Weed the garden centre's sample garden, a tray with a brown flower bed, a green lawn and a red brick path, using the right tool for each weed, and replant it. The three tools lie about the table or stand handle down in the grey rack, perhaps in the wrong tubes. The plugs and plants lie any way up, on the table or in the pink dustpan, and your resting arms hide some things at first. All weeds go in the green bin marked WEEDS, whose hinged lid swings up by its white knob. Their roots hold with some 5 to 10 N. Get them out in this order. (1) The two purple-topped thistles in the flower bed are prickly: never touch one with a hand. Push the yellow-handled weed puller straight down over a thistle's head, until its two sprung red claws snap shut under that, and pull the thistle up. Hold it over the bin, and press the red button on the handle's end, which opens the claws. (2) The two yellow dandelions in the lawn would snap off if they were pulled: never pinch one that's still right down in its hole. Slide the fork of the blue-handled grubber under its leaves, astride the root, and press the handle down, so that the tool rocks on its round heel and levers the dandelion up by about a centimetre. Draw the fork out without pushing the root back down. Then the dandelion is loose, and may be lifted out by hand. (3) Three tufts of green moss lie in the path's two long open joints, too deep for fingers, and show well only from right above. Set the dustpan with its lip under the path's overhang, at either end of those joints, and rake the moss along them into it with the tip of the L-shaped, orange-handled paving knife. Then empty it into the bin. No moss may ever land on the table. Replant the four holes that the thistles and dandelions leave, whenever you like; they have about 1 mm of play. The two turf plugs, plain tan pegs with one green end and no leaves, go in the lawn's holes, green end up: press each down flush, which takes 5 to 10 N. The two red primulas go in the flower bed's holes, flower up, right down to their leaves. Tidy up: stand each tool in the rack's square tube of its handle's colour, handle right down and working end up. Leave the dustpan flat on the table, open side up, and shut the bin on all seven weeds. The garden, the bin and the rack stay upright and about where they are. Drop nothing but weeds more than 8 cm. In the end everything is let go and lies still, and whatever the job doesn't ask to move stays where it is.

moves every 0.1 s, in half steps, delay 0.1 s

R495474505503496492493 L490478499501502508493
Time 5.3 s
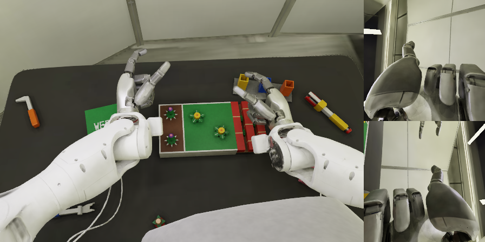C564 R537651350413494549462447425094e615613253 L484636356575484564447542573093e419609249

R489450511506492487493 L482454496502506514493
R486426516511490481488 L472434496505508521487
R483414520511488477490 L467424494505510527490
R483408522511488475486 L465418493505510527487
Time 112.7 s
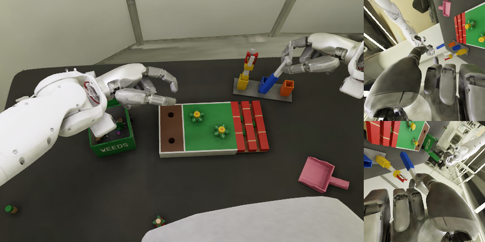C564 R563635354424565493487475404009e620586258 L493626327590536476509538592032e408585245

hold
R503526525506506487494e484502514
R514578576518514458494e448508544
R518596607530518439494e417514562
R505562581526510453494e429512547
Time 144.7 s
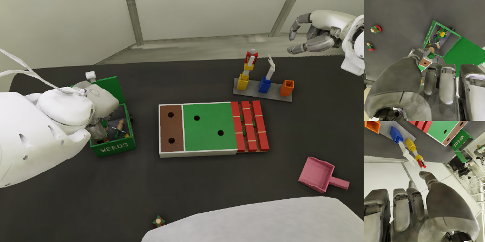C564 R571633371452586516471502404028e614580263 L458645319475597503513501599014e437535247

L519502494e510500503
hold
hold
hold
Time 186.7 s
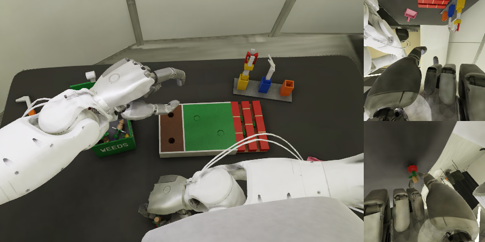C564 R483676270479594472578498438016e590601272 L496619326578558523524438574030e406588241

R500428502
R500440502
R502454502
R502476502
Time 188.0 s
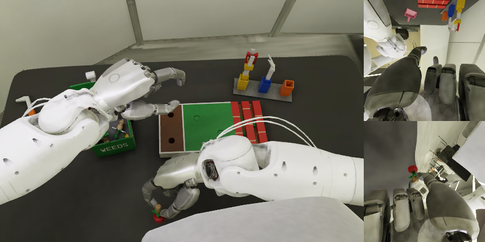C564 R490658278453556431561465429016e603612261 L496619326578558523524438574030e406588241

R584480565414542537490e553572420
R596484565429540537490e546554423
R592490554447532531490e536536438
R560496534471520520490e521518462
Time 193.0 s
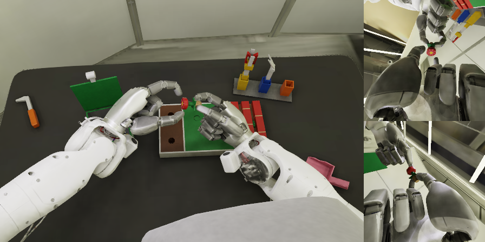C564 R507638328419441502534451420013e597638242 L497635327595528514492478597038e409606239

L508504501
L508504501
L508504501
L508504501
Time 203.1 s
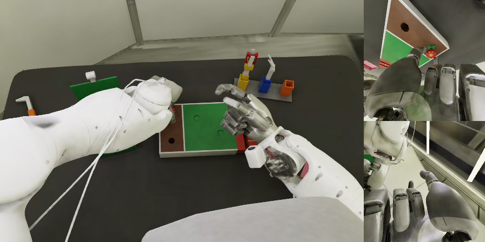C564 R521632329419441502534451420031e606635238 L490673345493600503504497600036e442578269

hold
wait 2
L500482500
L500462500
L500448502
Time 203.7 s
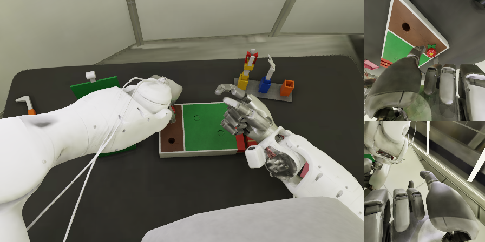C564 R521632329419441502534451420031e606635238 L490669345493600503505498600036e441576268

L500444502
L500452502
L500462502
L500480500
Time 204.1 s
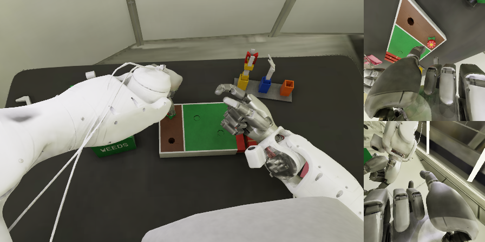C564 R521632329419441502534451420031e606635238 L490659345493600503505498600036e439571267

L500496500
hold
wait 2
L496500497498498498500e498494498
L483498488499494494500e493482493
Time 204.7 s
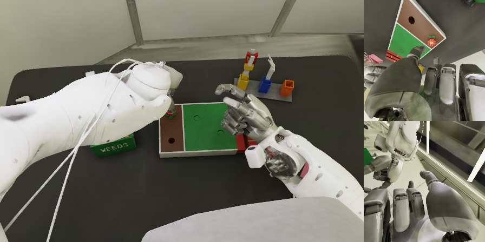C564 R521632329419441502534451420031e606635238 L489659344494600502504498600036e438568266

L467496475500488488500e484464484
L446494467498478484500e477452477
L425490460499468480500e472444468
L403488455501458478500e469440460
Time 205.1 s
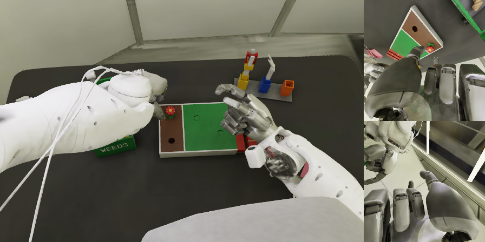C564 R521632329419441502534451420031e606635238 L478658337506600501487500599036e434560261

L387486451505450478500e468440453
L380484448507446481500e470446452
L382484448506444483500e472454452
L396484448506448487500e476462454
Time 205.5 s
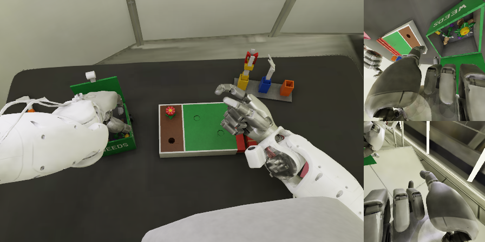C564 R521632329419441502534451420031e606635238 L453655325519598510448501586036e428549252

L419488457505460491500e482474465
L453492476505476495500e489486478
L483496492502492498500e495496491
hold
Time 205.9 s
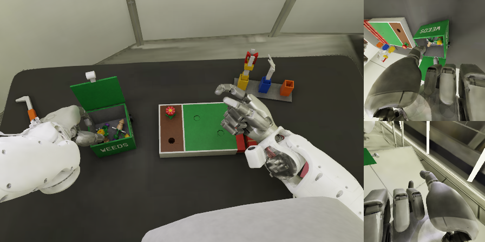C564 R521632329419441502534451420031e606635238 L441654319521596516433502574036e425544246

hold
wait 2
L496502503500496500500e501502504
L476510515500488502500e505510511
L447520531500476502500e505520521
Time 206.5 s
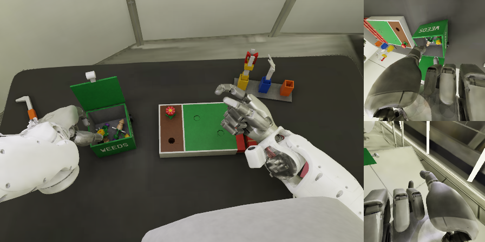C564 R520632329419441502534451420031e606635238 L439654320520597517430502571036e425546248

L426528541500466502500e506530529
L411534547502460502500e508540533
L401538548504454503500e509548538
L393538546506450503500e509556538
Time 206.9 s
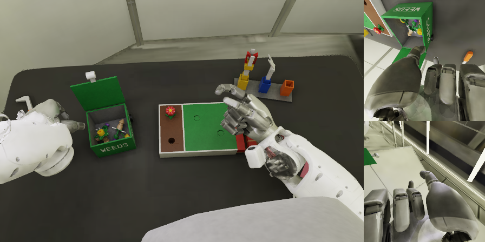C564 R520632329419441502534451420031e606635238 L420661330512596524411500546036e427554254

L394540543508450501500e511562536
L399540535508450499500e512566534
L408538528510452499500e512568528
L419536522512456500500e511566524
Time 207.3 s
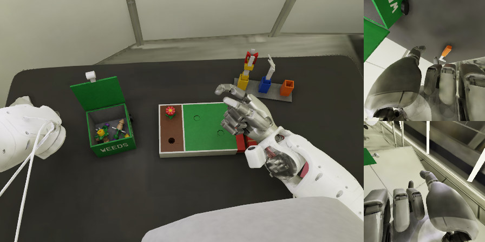C564 R520632329419441502534451420031e606635238 L395670338500594534400498505036e429569261

L431534517512462498500e510564517
L446530511510466497500e508558513
L461524505508472497500e509546509
L473518503506482497500e505534505
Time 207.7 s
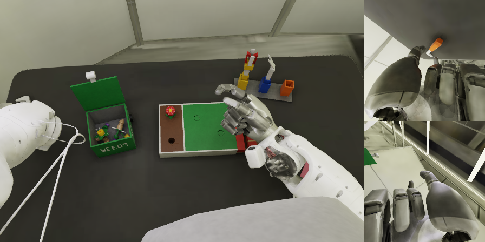C564 R520632329419441502534451420031e606635238 L385676340494591541402501483036e431578264

L484512502504490499500e504522503
L494506501e502510500
L500502500
hold
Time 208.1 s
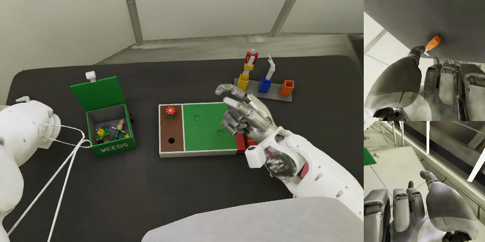C564 R520632329419441502534451420031e606635238 L383677341493590542402502478036e432583265

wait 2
L501510504
L501522510
L503528510
L501526510
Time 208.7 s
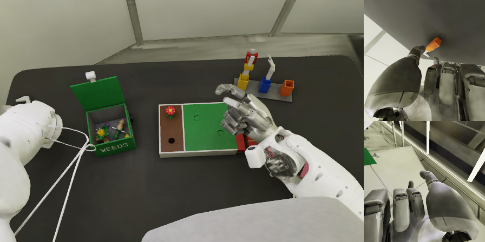C564 R520632329419441502534451420031e606635238 L383680342492590542402502478036e433587265

L501526510
L501516506e518524504
L501514506e520524505
L500518512
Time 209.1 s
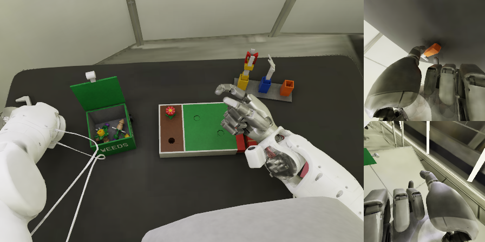C564 R520632329419441502534451420031e606635238 L383685345492590542402502478036e436594265

L501518504498500500482
L500510500500500500482
L500504500500500500473
L502502500500500500480
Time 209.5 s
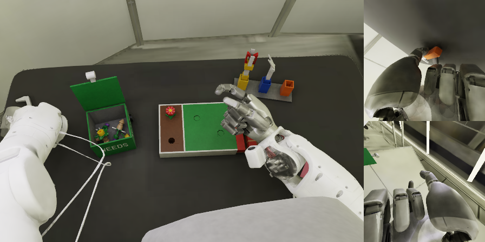C564 R520632329419441502534451420031e606635238 L383686345492590542402502478016e437597265

L502502500500500500486
L500500500500500500486
L500500500500500500486
L502478498
L504454497
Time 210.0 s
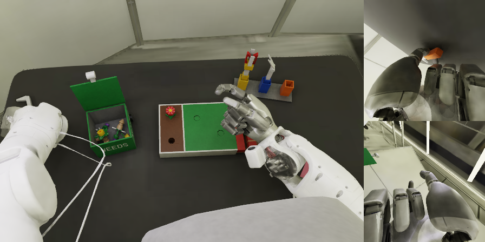C564 R520632329419441502534451420031e606635238 L383685344492591541402502478016e436593265

L516430486
L530424470
L537418464e511382495
L537418463e520392488
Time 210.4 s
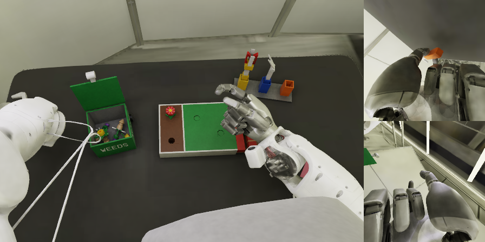C564 R520632329419441502534451420031e606635238 L389670338492591541402502478016e436574265

L530434474
L523452481
L511474491
L502492500
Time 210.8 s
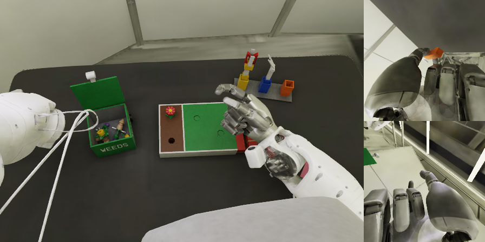C564 R520632329419441502534451420031e606635238 L393659334492590542402502478016e438560263

hold
hold
R495498495503498496500e502496502
R476498483508492489500e505490511
R454498468517486478500e508482519
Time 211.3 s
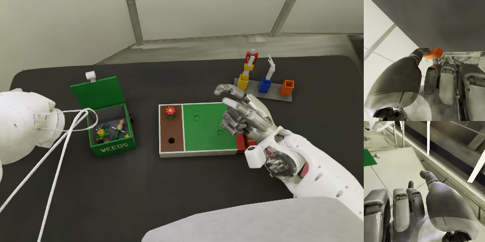C564 R518631327417444498534451420031e607634240 L393659334492590542402502478016e438559263

R438500452528482469500e509474527
R432508437535478462500e514466532
R433520423542474455500e516458534
R443534414549470452500e519450537
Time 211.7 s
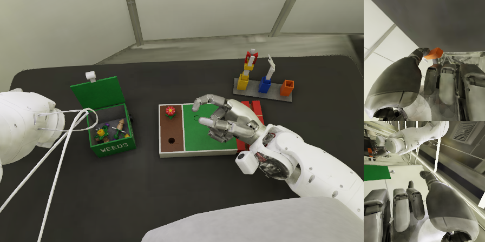C564 R502635310407480468537466414031e610625247 L393659334492590542402502478016e438559263

R461550410551470450500e519444537
R481564411555468451500e522440531
R505574416555466453500e521438527
R526578423554466455500e523436523
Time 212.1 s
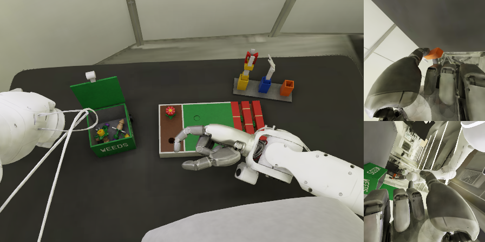C564 R499648293418525449548483414031e614614253 L393659334492590542402502478016e438559263

R545578431552466458500e522436515
R560576441547466462500e523440511
R569568451543468467500e522444505
R572558461536472470500e520450501
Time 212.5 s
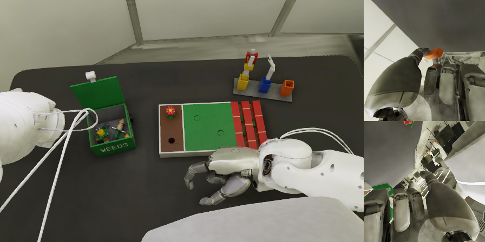C564 R511665280445565448566497425031e618602255 L393659334492590542402502478016e438559263

R567546468529476476500e516456498
R558536475523480481500e513464496
R545524484516484488500e511476495
R525512491509490493500e506486497
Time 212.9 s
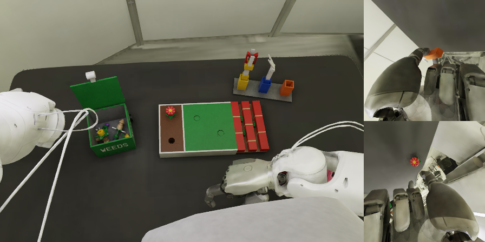C564 R524673275464581454577498436031e621594255 L393659334492590542402502478016e438559263

R508504497e502494498
hold
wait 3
R497510494500498500510
R491520489500496500510
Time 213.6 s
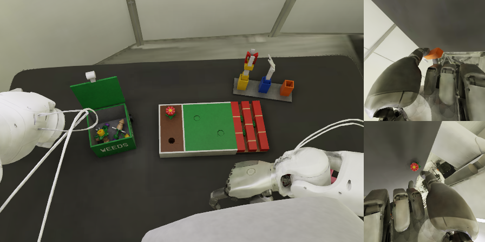C564 R525675273466582454579498438038e621594256 L393659334492590542402502478016e438559263

R487524488500494500505
R487524490500494500500
R489518491
R489518489500496502505
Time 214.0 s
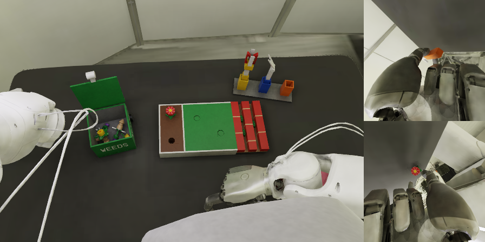C564 R522679272468582453580498441040e618596258 L393659334492590542402502478016e438559263

R489522489500496502505
R490522487
R493512493500498500500
R493514493
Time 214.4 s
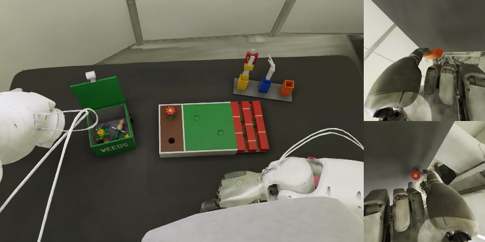C564 R521683270468582452582498442043e616599259 L393659334492590542402502478016e438559263

R491520489
R493516489
R497506496500500500460
R498502500500500500460
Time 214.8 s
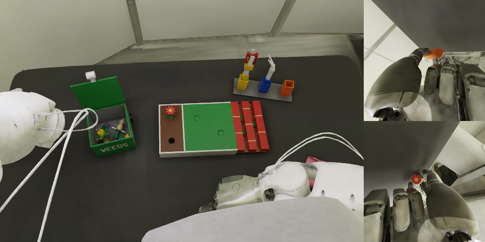C564 R519686268468582452582498443023e615600259 L393659334492590542402502478016e438559263

R500500500500500500481
R500500500500500500481
R500500500500500500481
hold
R500476500
R500454500
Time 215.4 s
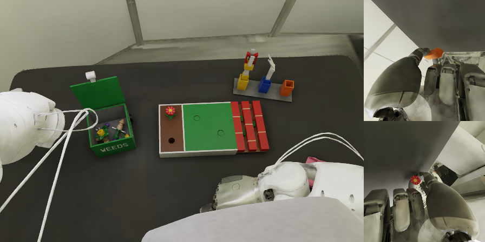C564 R519682268469582452582498443022e616598259 L393659334492590542402502478016e438559263

R500432502
R500418502
R500412502
R500412502
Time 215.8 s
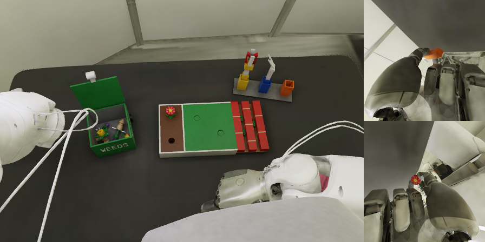C564 R519667267469582452582498443022e620592256 L393659334492590542402502478016e438559263

R499430504
R500448502
R502474500
R500494502
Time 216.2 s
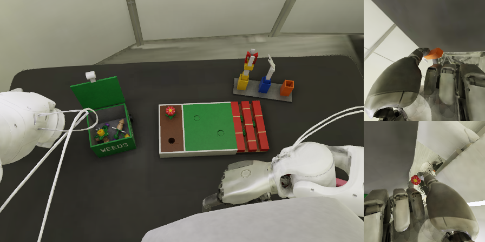C564 R519656268468582453582498443022e623587254 L393659334492590542402502478016e438559263

hold
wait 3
R496506512507498495490e491498509
R486522545523492481490e465492536
R469530585543486467490e433484562
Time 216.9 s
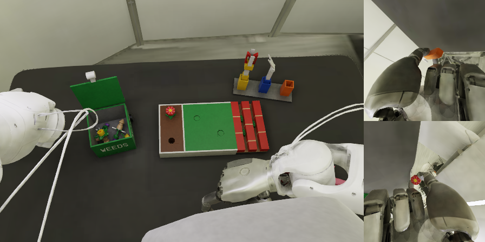C564 R518658272475588458583497444022e619585258 L393659334492590542402502478016e438559263

R453522611556484461490e410476571
R442504619562484462490e401472566
R440488605556488471490e409474549
R455484565536494485490e440482528
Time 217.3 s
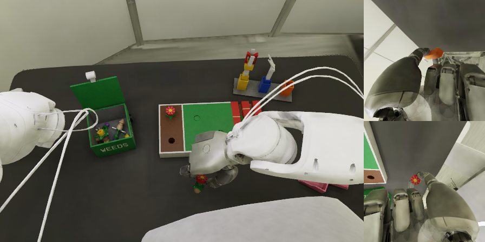C564 R507660297504600499587496451022e604581269 L393659334492590542402502478016e438559263

R483492524513498494490e477494509
R497500504
hold
hold
